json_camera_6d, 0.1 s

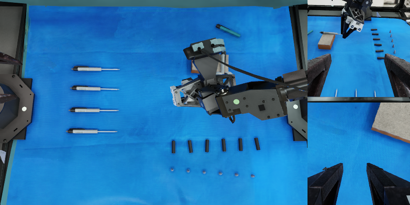R 106 -50 712, -17 -25 95, 96 -25 10, 28. L -269 -45 503, 100 4 6, -2 96 -27, 63. Camera 769, 1 -24 -97
{"right": {"position": [0.106, -0.050, 0.712], "rotation": [-0.216, -0.935, -0.283, 0.961, -0.254, 0.105], "gripper": 0.028}, "left": {"position": [-0.269, -0.045, 0.503], "rotation": [0.067, -0.271, -0.960, -0.018, 0.962, -0.272], "gripper": 0.063}}

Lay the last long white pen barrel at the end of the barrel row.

{"right": {"position": [0.163, -0.077, 0.723], "rotation": [-0.031, -0.960, -0.278, 0.999, -0.040, 0.025], "gripper": 0.028}, "left": {"position": [-0.269, -0.045, 0.503], "rotation": [0.068, -0.270, -0.961, -0.018, 0.962, -0.272], "gripper": 0.063}}
